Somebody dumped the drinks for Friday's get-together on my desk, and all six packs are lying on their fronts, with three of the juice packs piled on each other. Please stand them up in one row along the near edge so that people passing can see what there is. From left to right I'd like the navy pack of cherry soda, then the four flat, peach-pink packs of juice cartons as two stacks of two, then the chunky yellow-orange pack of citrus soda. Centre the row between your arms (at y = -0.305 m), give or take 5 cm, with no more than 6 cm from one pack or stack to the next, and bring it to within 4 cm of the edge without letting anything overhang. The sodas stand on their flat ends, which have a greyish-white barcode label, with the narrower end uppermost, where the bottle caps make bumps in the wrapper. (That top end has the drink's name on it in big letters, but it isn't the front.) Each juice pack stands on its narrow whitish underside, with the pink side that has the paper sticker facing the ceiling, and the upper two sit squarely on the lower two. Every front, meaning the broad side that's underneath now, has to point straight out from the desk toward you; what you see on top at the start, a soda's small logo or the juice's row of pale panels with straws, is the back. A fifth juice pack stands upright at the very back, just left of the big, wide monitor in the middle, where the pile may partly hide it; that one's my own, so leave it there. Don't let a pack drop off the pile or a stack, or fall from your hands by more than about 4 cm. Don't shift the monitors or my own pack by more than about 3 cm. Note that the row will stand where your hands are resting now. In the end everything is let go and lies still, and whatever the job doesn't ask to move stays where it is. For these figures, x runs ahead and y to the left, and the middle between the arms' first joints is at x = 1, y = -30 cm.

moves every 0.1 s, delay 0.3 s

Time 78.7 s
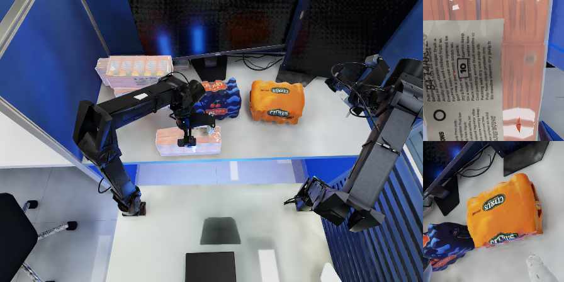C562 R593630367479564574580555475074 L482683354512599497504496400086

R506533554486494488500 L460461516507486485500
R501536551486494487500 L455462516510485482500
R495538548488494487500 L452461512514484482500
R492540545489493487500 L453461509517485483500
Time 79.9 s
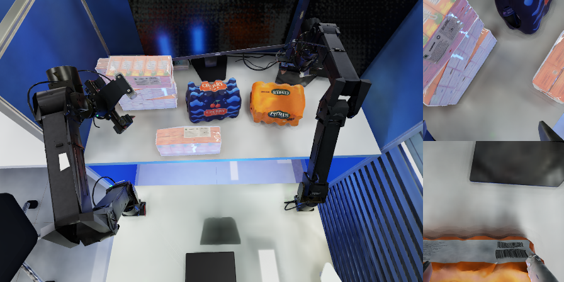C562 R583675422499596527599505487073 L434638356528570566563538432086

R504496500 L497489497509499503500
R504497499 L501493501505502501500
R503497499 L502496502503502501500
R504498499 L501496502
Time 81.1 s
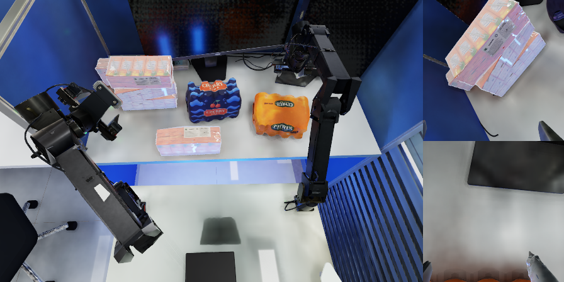C562 R583679424504597525599499489073 L427628349512550586565561455086

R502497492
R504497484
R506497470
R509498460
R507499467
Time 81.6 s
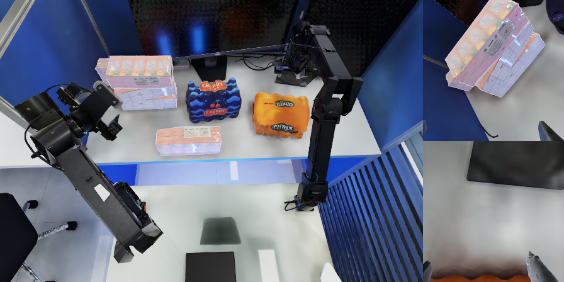C562 R583678422504597525599499489073 L427628349513550586565561455086

R504500478
R501503490
R499503498
R498502501
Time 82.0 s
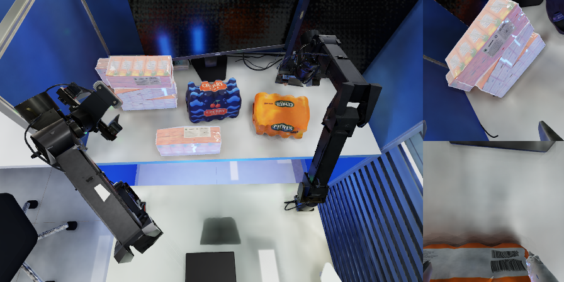C562 R587677408505597525599498488073 L427628349513550586565561455086

R498502500
R498503500
R498503500
R499502501
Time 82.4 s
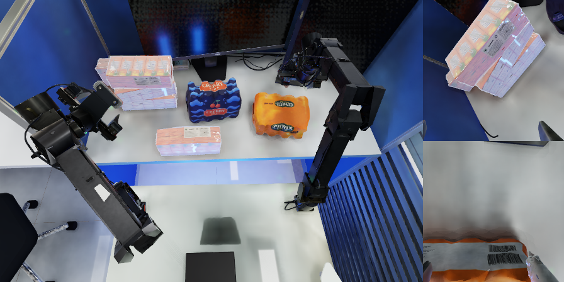C562 R587677407505596526599498488073 L427628349513550586565561455086

hold
hold
hold
R500505500
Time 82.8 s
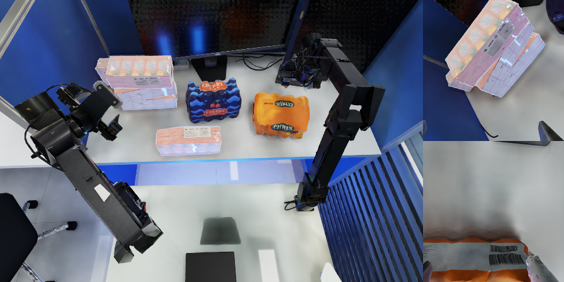C562 R587677407504596526599498488073 L427628349513550586565561455086

R501509500
R501519500
R501526501500501500500
R500528500
R500526499
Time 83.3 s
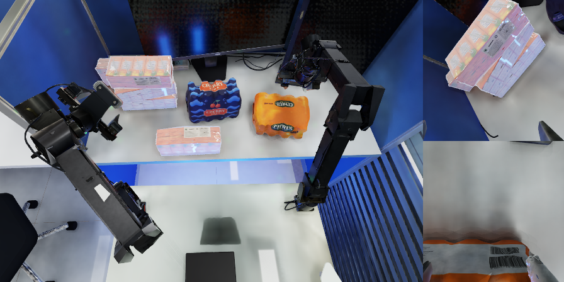C562 R587679407504596526599499489073 L427628349513550586565561455086

R500518495500501500500
R499515485496500500500
R498513477491499501500
R497515471487499501500
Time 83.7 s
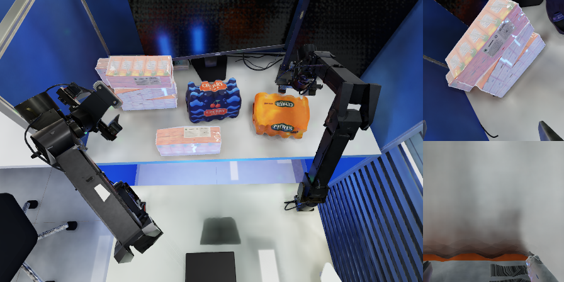C562 R587688408504596529599499488073 L427628349513550586565561455086

R497517465484499501500
R497519460482499501500
R498519456481501501500
R498520452480503500500
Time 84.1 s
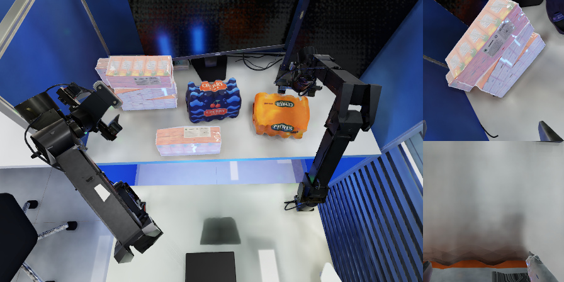C562 R587689408504595532599501486073 L427628349513550586565561455086

R500518451482506500500
R501517452484508500500
R501517453485509500500
R501516456487509500500
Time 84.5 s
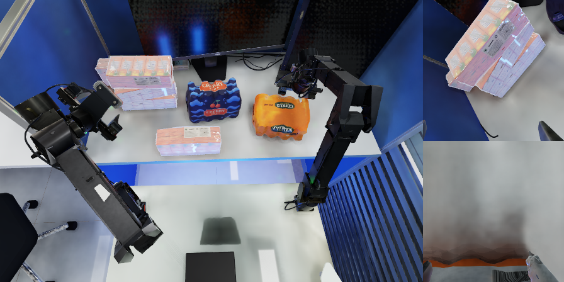C562 R587689405504595530598502482073 L427628349513550586565561455086

R500515457487509500500
R499515459487509501500
R498515463487507501500
R497515466488505501500
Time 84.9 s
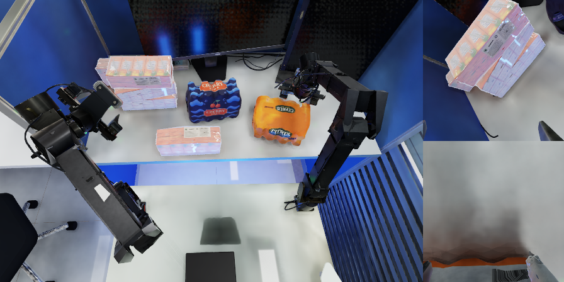C562 R589689399508595530596501470073 L427628349513550586565561455086

R496515469488503502500
R495515471487501502500
R495514475488500502500
R496512478489500501500
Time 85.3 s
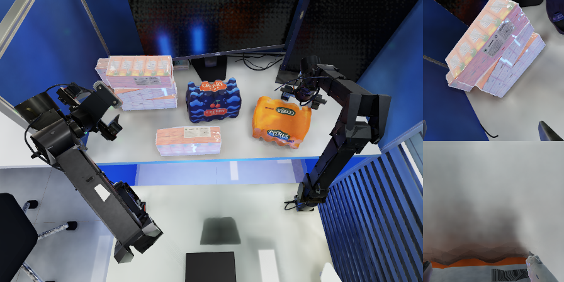C562 R590689396511595530593501463073 L427628349513550586565561455086

R497510482491500501500
R498508487494501500500
R499507489495501500500
R499506491495501500500
R499506491495500500500
R499506491495500500500
R499506491495500500500
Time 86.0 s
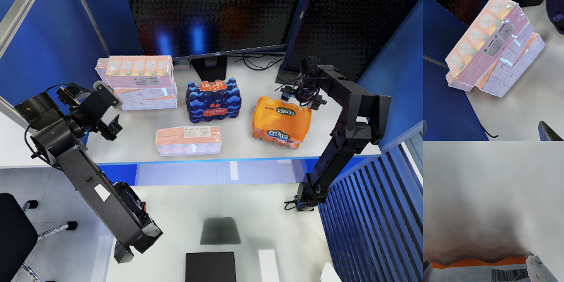C562 R591689395511595529593501462073 L427628349513550586565561455086

R499506491495500500500
R499506491495500500500
R499506491495500500500
R499506491496500500500
R499506491496500500500
R499505492496500500500
R499505492496500501500
R499505492496500501500
R499505492497500501500
R499505492497500500500
R499505492496500500500
R499505492496500501500
R499505492496500501500
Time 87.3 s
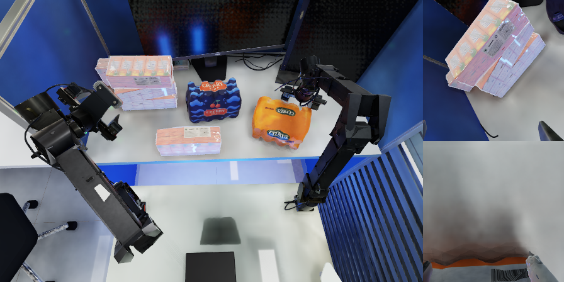C562 R591689395512595529592500462073 L427628349513550586565561455086

R499505492496500501500
R499505492496500501500
R500504494496500501500 L507504505496502497500
R501504496496500501500 L514508510492503494500
R503503501497500500500 L527517519486502490460
R505501506 L538523525482501487460
R505492508 L545527528482497488460
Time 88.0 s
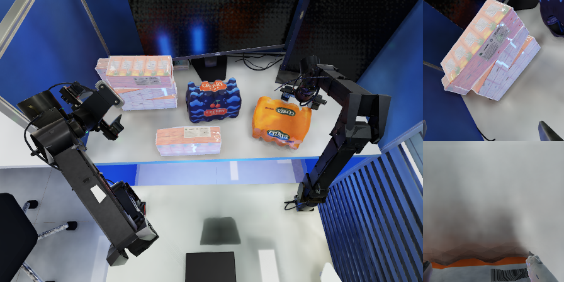C562 R591689395512595528592500462073 L430629350518552584565558450086

R505482510 L549529527483495490460
R504469511 L553527523486493493460
R502460513505500500500 L554527520489491495477
R503454511508499500500 L556526515492489496500
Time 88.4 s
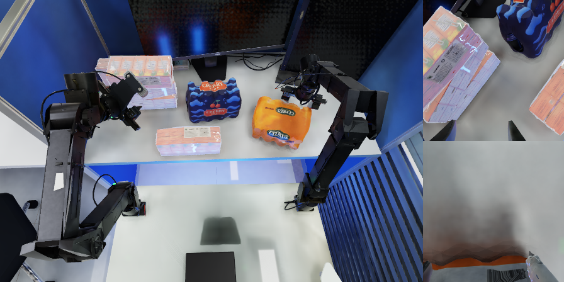C562 R592689395511597521592498461073 L448638359533566568566535434031

R504451507509498501500 L557526512494488497500
R506443498513495501515 L557525507497487498500
R508438490517492501515 L557526504499487498500
R508435480521489500508 L557525500502486498500
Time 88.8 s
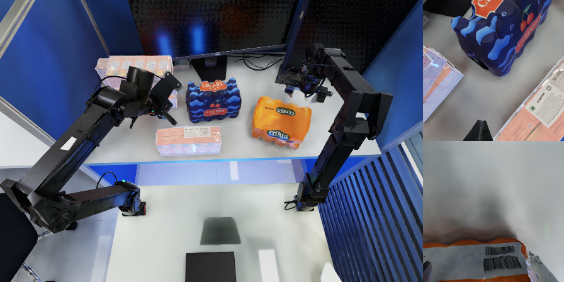C562 R592678394510598519593497463073 L471651365533575558571520433000

R507437474523486500500 L558524498503486497500
R502439469524484497500 L558523495506486496500
R499441467525484495500 L558521494508485495500
R495446466525484493500 L557521491509486494500
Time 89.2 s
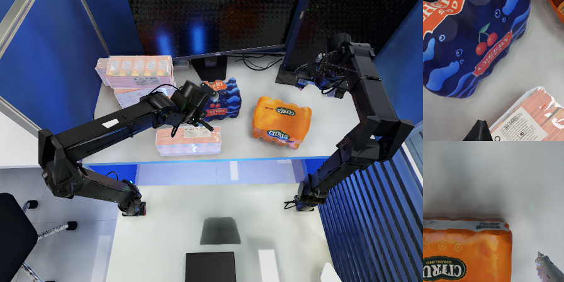C562 R594658384505594534596505472087 L496663365527577558578518440000

R493450466525484491500 L557521489511486492500
R493462476521487491500 L556523487512486491500
R495471486516491492500 L556523486513487489500
R499481499511495495500 L554524486513487488500
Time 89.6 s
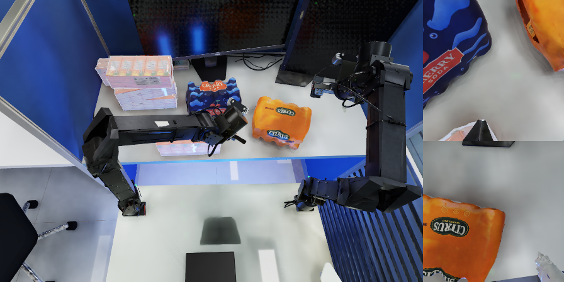C562 R594640367500582557599506492087 L520675360522572566585519451000

R501484506509498497500 L553524486513487486500
R502487509507499498500 L549526487513488485500
R503486509508499498500 L546526488513488485500
R503486509508499498500 L533517493511490487500
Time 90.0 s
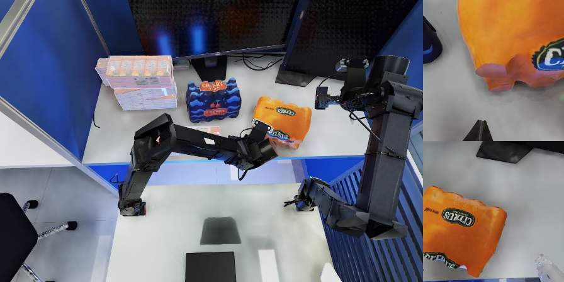C562 R591634359498576565600501502087 L543689353521560577592515463000

R502485509508499497500 L521508497508492490500
R502488508506500498500 L508497503506494494500
R502492505504500498500 L500494504504496497500
R501496502 L497493503504497499500
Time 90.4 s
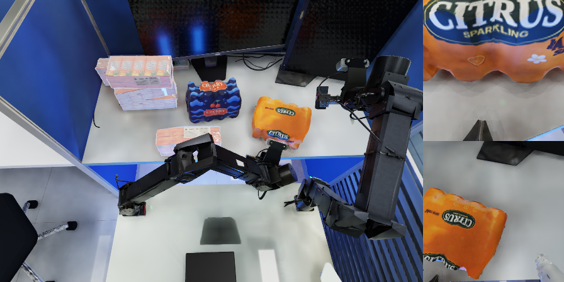C562 R592633360498574567600501502087 L560701348522548585596505472000

R501498501 L497494503503497499500
L497494503503497500500
L496494503503497500500
L497496502502498500500
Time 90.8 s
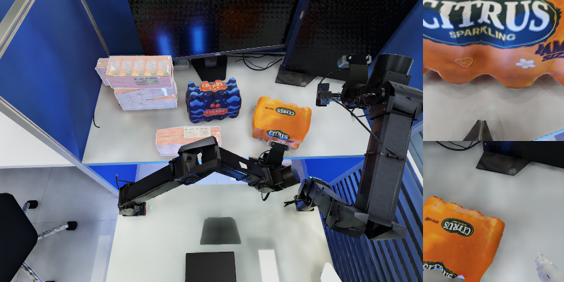C562 R592631362499571570600499503087 L562701348522545586597502474000

L498498501
hold
hold
L500502501
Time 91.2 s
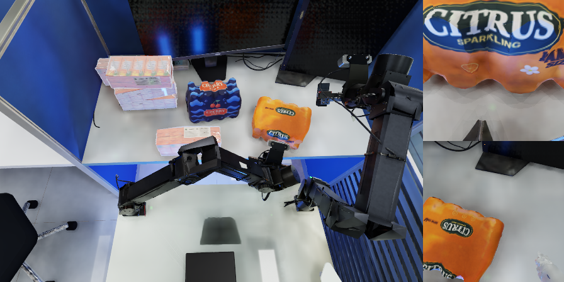C562 R592631362499571570600499503087 L561700349520543588597502476000

L501505503502500500500
L503511507503499499500
L504517510504499499500
L505515514503500500500
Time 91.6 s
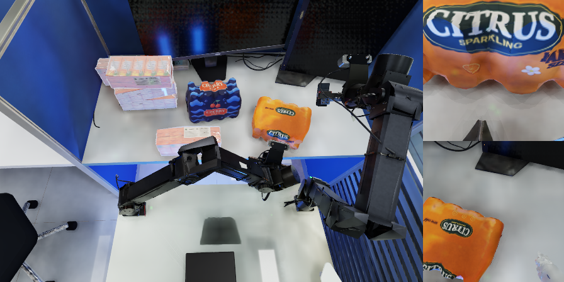C562 R592631362499571570600499503087 L561700349520543588597502477000

L506509516503500499500
L507507517
L507507518
L507505516
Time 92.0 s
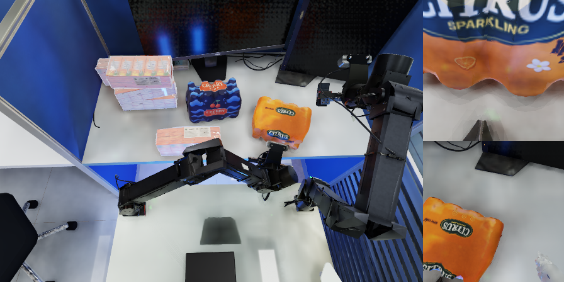C562 R592631362499571570600499503087 L562705352519538591598502479000

L507504514499502501500
L507499509501502499500
L508495507501502497500
L509489507502502495500
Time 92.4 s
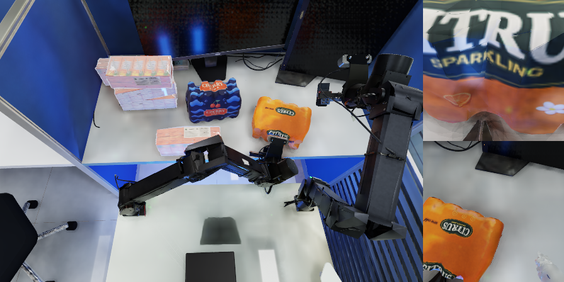C562 R592631362499571570600499503087 L564705359518536592598502480000

L510484508503501493500
L510479509505500491500
L509474511506499489500
L509468512507498487500
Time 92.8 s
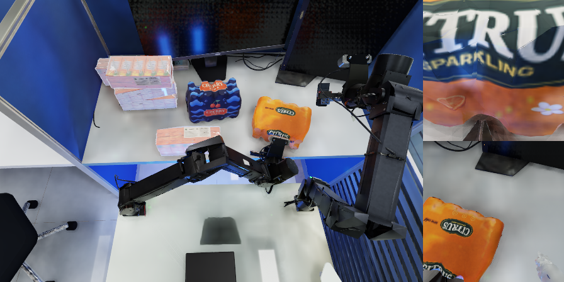C562 R592631362499571570600499503087 L565705359518534592598504479000

L508464513508497486500
L506459515512496485500
L506454516515496484500
L504448517515495484500
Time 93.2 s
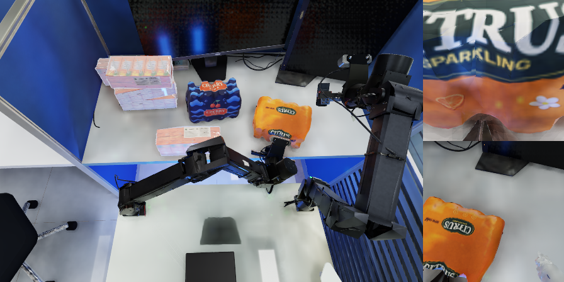C562 R592631362499571570600499503087 L566704360522531593597504476000

L502442519514494484500
L501439522510494485500
L501440524506494486500
L502442527504495489500
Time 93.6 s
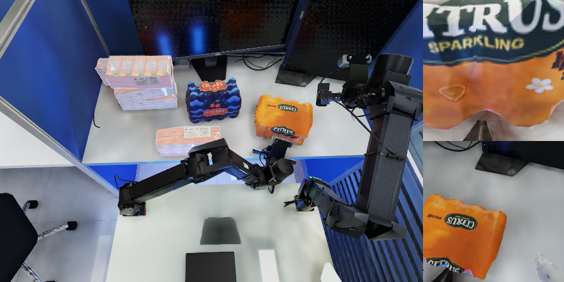C562 R592631362499571570600499503087 L569701361526520595596505473000

L504442528503496490500
L505446530503497491500
L506455531502499493500
L507466532501500496500
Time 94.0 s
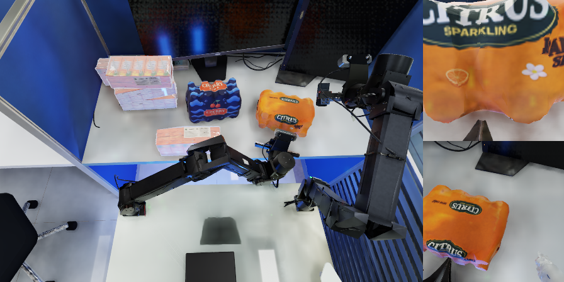C562 R592631362499571570600499503087 L570692365524515596597505475000

L507475532500500499500
L508481531
L508487528500501501500
L509493524500502502500
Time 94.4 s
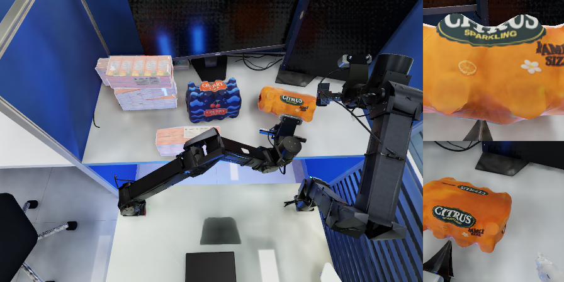C562 R592631362499571570600499503087 L572679374522513597597501478000

L510495521500503503500
L510497513500504502500
L508498509500503501500
L506500506
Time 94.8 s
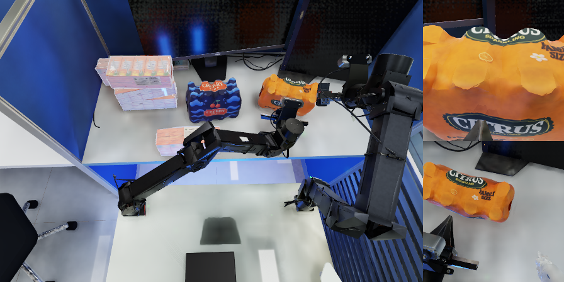C562 R592631362499571570600499503087 L573673386519513597598501481000

L505501502
L504500501
L503500501
L504500501
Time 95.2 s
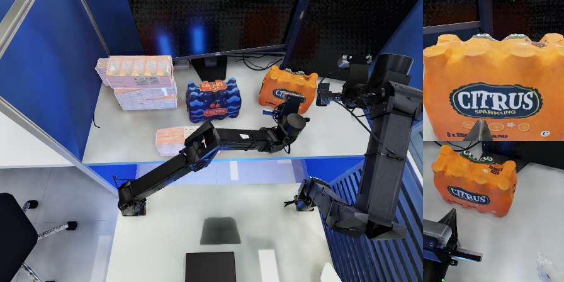C562 R592631362499571570600499503087 L574673389519513597598502480000

L504499501
L502499501
hold
hold
